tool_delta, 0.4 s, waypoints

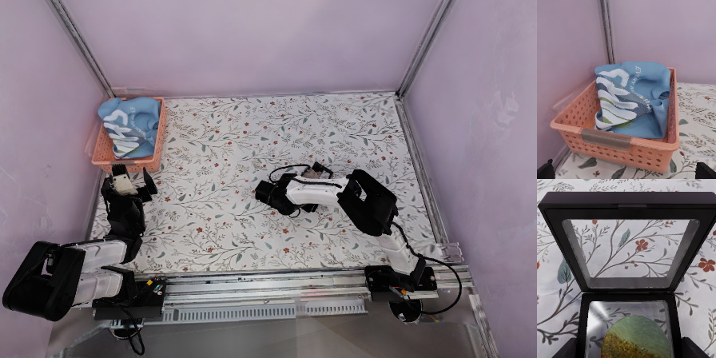R 145 956 495, 49 63 60, 79 -3 -62, 69. L -416 839 482, -31 8 95, 95 6 30, 94. Camera 995, 0 87 49, 100 0 0

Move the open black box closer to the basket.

R483500509500497502495 L500500500
